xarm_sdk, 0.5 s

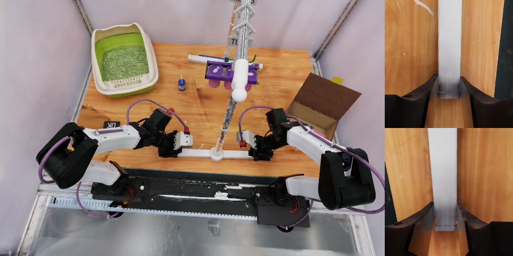R 163 -216 21, -1 49 -87, 100 2 0, 29. L 154 102 24, 3 -66 -75, -100 -3 -2, 31. Camera -193 27 921, 46 2 -89, 6 -100 1
right.set_servo_cartesian([163.3, -215.9, 20.7, 179.8, -29.1, 91.4])
right.set_gripper_position(279)
left.set_servo_cartesian([154.4, 101.8, 24.1, -178.8, -41.6, -89.0])
left.set_gripper_position(297)

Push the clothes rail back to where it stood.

right.set_servo_cartesian([170.4, -199.6, 21.4, 179.5, -29.5, 93.6])
right.set_gripper_position(124)
left.set_servo_cartesian([147.4, 117.3, 24.3, -179.3, -41.6, -86.9])
left.set_gripper_position(124)
